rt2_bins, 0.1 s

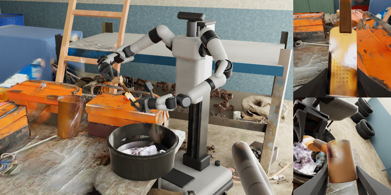R 561 -69 383, 32 90 -31, 77 -6 64, 38. L 540 55 281, 21 -97 -16, -98 -21 -1, 41. Camera 1678 1152 887, -70 -63 -34, -67 75 0

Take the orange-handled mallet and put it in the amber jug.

0 128 128 128 128 127 128 255 128 127 128 128 128 127 255
